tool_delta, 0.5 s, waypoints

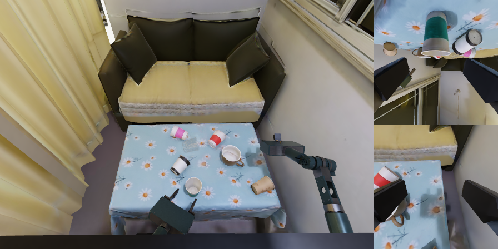R 413 729 504, 0 66 75, 100 2 -1, 80. L -2 781 249, 45 43 78, -87 0 50, 79. Base. Camera 908, 0 77 64, 100 -1 0

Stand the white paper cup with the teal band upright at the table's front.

R500500500500500500500 L501500496500501499501 B500500500
